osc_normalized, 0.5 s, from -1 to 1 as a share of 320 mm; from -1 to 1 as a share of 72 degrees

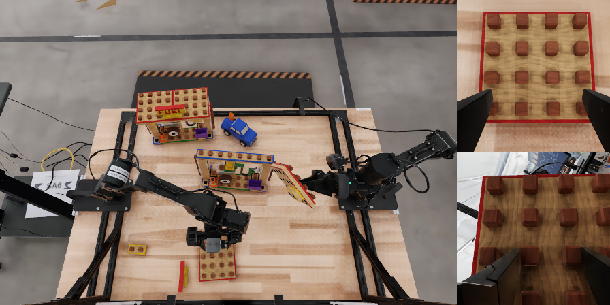R -58 -189 315, -7 99 7, 43 9 -90, 45. L -197 63 65, -47 -4 -88, -6 100 -1, 70. Camera -296 6 1050, 42 1 -91, 0 -100 -1

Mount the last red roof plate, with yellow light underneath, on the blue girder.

[-0.001, 0.022, -0.010, -0.033, -0.046, -0.002, 0.22, 0.000, 0.001, 0.000, -0.001, -0.003, 0.001, -0.76]
